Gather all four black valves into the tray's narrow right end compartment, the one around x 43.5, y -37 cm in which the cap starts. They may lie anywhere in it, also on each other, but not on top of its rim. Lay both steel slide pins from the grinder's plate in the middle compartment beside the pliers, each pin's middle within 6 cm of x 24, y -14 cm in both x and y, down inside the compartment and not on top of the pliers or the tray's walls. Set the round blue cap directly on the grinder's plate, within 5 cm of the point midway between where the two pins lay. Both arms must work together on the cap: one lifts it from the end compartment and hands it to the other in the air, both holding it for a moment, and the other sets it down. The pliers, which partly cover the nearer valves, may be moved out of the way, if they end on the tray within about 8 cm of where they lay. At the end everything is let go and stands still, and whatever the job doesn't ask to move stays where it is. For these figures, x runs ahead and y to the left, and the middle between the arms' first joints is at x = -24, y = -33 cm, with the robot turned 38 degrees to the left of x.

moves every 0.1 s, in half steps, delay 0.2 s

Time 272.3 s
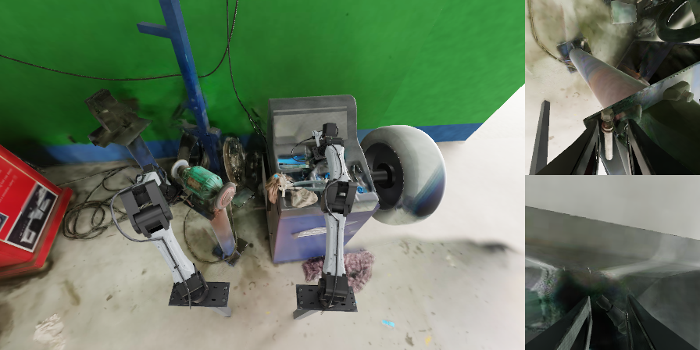C552 R575695441511581558594473520032 L404713385528591531566458563026

R502518498 L508522492494502496500
R502514498 L507524490494502496500
R502514498 L508522492496502496500
R502514498 L506516492
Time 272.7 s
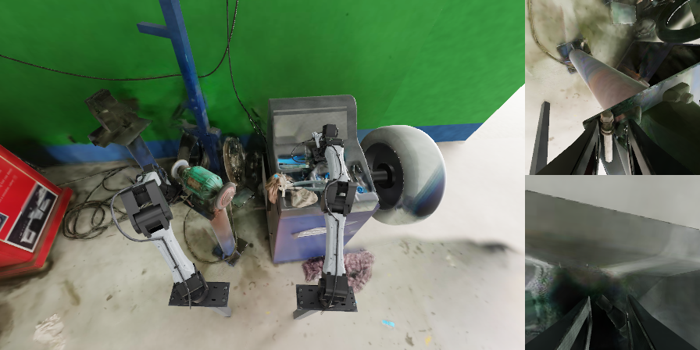C552 R575697440511582557594473521032 L404713385528591532566458562026

R502514498 L506510494
R502514496 L506508494
R500512496 L506508494
R502510496 L506506494
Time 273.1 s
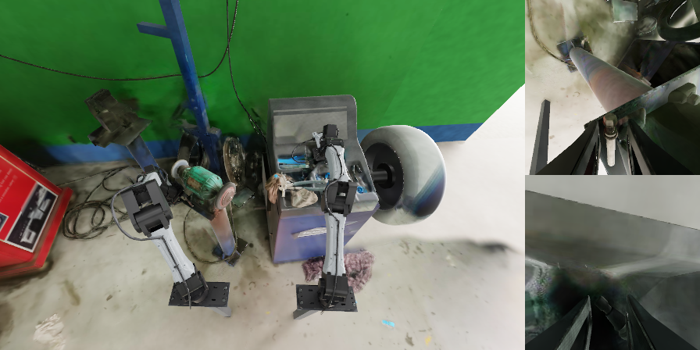C552 R575698441510582557594474521032 L404715385528591530566458563026

R502510494 L504504496
R502510496 L502502498
R504508494
R504506492
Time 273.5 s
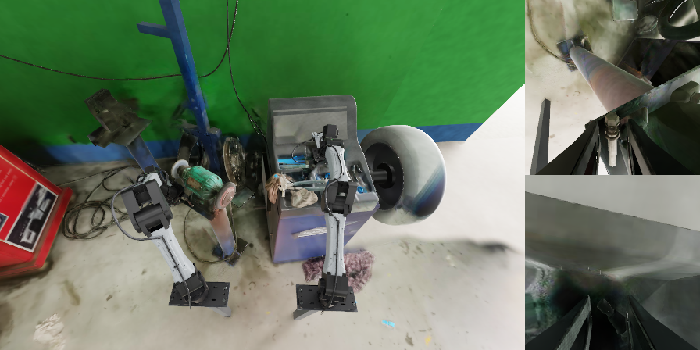C552 R575698441508581558594475522032 L404716384529591530566458563026

R504506494
R504506494
R504504496
R504504496
R504504496
R504504496
R504504496
R504504496
R504504496
R502504496
R502504496
R504504496
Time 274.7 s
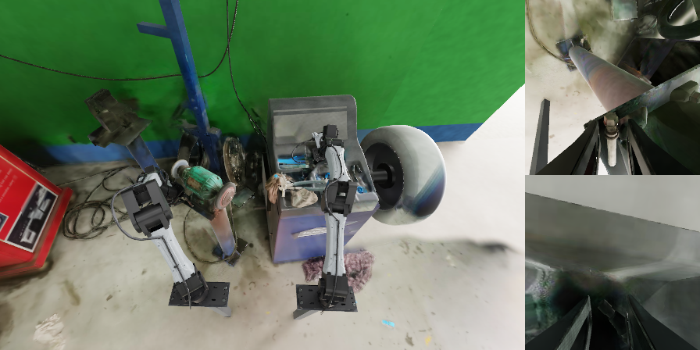C552 R575698441508581558594475522032 L404716384529591530566458562026

R502504498498502500494 L502502498
R500506498498502500494 L502504496
R502506500498502498490 L504506496498500500492
R506508500500502498493 L504508496498500500492
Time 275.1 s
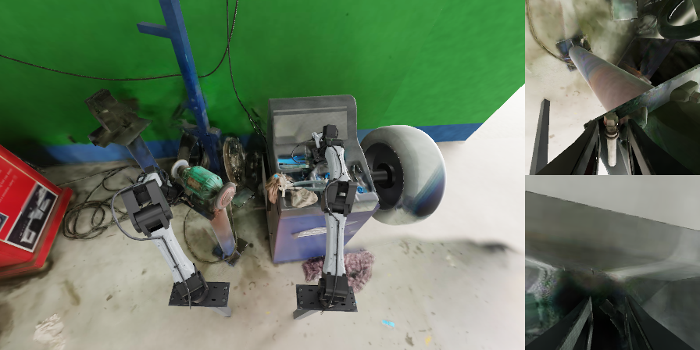C552 R574698441508581557594475523028 L404716384529591530566458562026

R506508500500502498490 L504508498498500500493
R508514498498504498493 L504508498
R512512497498504498489 L502508500500500500489
R516512499500504498490 L502508500500500500489
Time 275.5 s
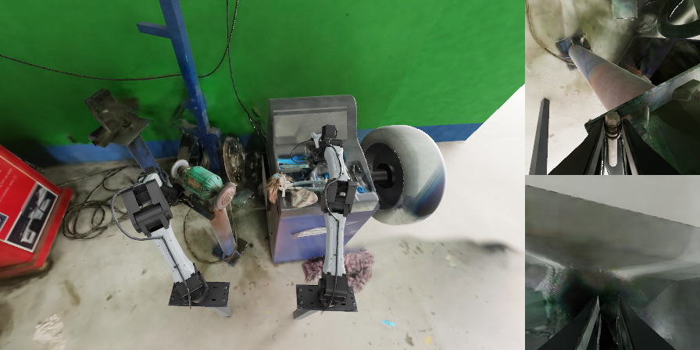C552 R573698441507582557594476524016 L405716384530591530566458563016

R518512499500504498492 L502506500500500500491
R518512497498504498495 L502506500500500500495
R518512497498504498495 L502506500500500500495
R518512499 L502506500498500502495
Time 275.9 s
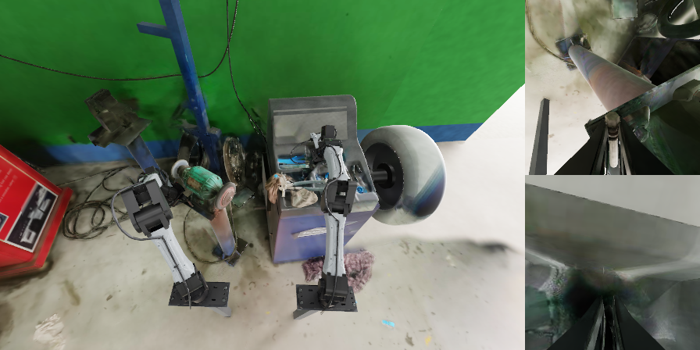C552 R572699441507582557594476524010 L405717384530591530566458563012

R518512501 L502506500
R518512499 L502506500
R518510499 L502506500
R518510501 L502506500
R518510501 L502506500
R518510501 L502506500
R518510501 L502506500
R518510501 L502506500
R518510501 L502506500
R518510501 L502506500
R518510501 L502506500
R512504501500502498515 L502506500
R506498500500500498515 L502506500
R508498498498502500512 L502506500
R508498494496504500500 L502506500
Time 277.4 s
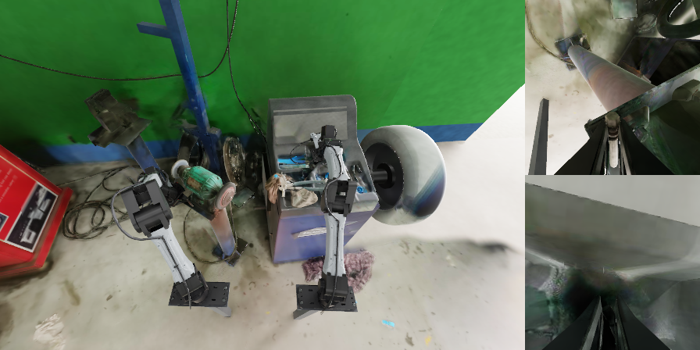C552 R572699440507582557594476524019 L405717384530590530566457562012

R508500494496506500500 L502506500
R512502497496508502500 L502506500
R516504501498508502500 L502506500
R521508509502508502500 L502506500
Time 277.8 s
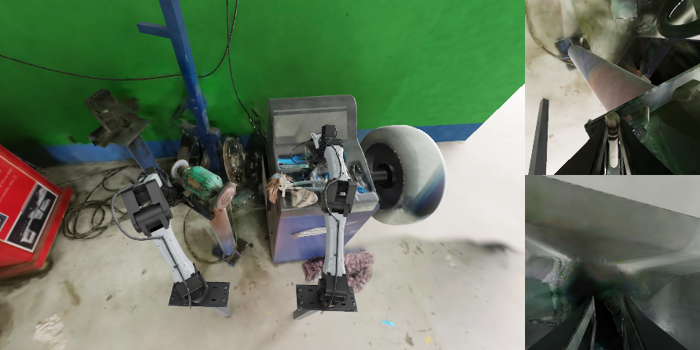C552 R572698438506584554594477525025 L405717384530590530566457562012

R525510511506508502493 L502506500
R527510510506510504493 L502506500
R528512504502510504500 L502506500
R526510498500508502500 L502506500
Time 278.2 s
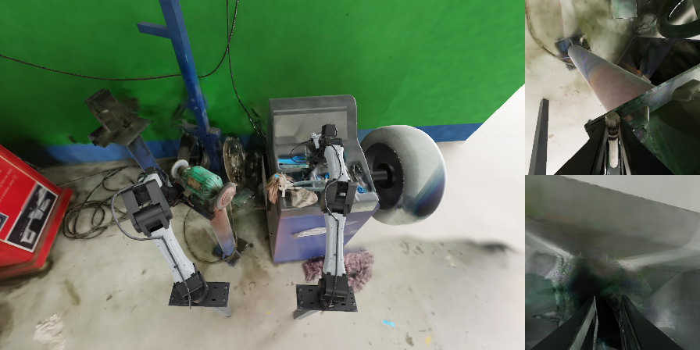C552 R572698438506584554594478524021 L405717384530590530566457562012

R526508500500508502500 L502506498
R526510498500508502500 L502506500
R526508502500508502500 L502506500
R526510500500508502500 L502506500
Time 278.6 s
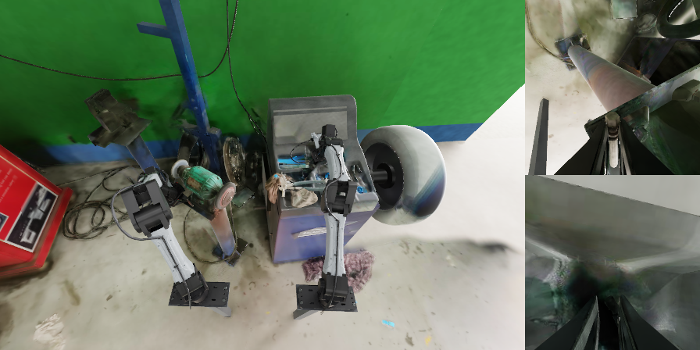C552 R572698439506584555595478524020 L405717384530590530566457562012

R526508502502508500500 L502506498
R524508503500506500500 L502506498
R524510499498506498500 L502506498
R522508501500506498500 L502506498
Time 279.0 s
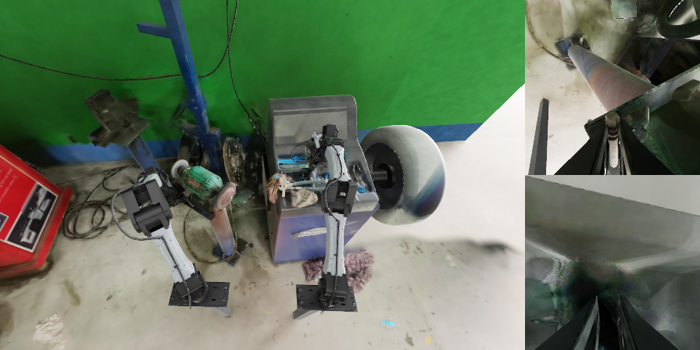C552 R572698439505583555595479523019 L405717384530590530566457562012

R522508501500506498500 L502506498
R522510499500506496500 L502506498
R522510499498506496500 L502506498
R522510497498506496500 L502506498
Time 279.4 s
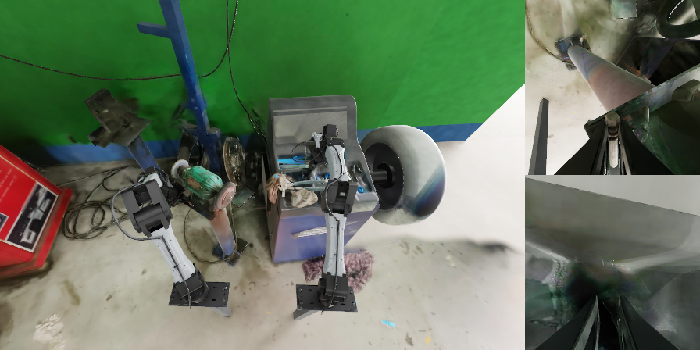C552 R573698439504583555595480523019 L405717384530590530566457562012

R522506499498506496500 L502506498
R522508499498504496500 L502506498
R522508499 L502506498
R520508499 L502506498
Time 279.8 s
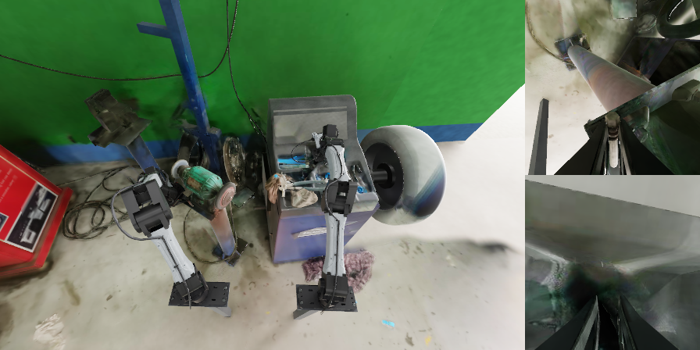C552 R573698439505583555595480522019 L405717384530590530566457562012

R520508499 L502506498
R520508499 L502506498
R510508499 L502506498
R502506502500502496500 L502506498
R498508500500500496500 L502506498
R498508498 L502506498
R492510496 L502506498
R488512497 L502506498
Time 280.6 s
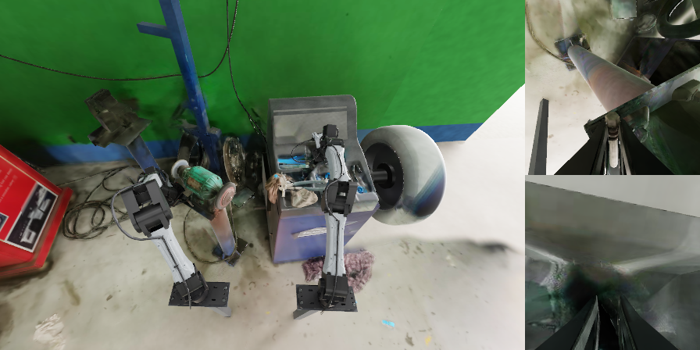C552 R573698439505583556595480522019 L405717384530590530566457562012

R484512497498500496494 L502506498
R480514497498500496494 L502506498
R480514497 L502506498
R478514495 L502506498
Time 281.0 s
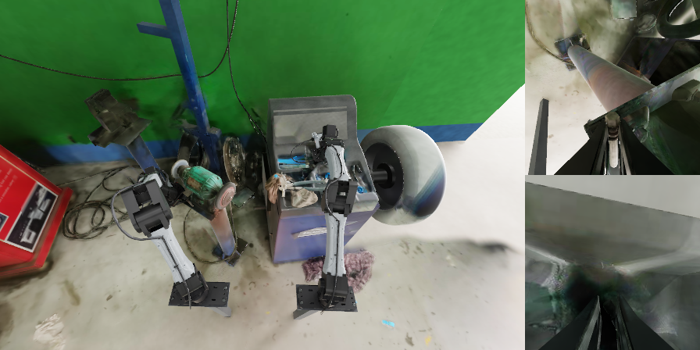C552 R572698440505583556595480522016 L405717384530590530566457562012

R478514495 L502506498
R478514495 L502506498
R478514495 L502506498
R478514495 L502506498
